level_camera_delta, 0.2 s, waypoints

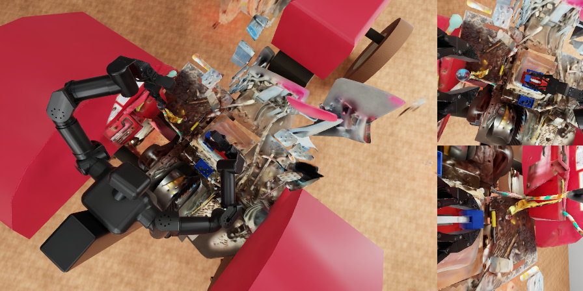R -56 1396 276, -51 71 49, 69 -1 73, 38. L -256 1097 411, 21 97 -13, -42 -3 -91, 52. Camera 1586, 0 99 15, 100 0 0

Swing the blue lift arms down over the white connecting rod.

R506500496505501504494 L501500499500500500501
